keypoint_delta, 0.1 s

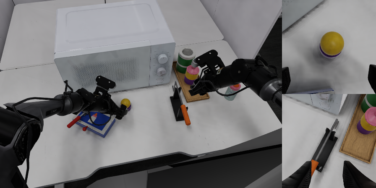R 201 594 478, -30 84 45, 84 0 55, 40. L -103 718 473, 37 81 45, 84 -9 -54, 99. Camera 796, 0 80 59, 100 0 0

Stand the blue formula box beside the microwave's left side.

R500500500496500498503500503 L504492489492502532461507488
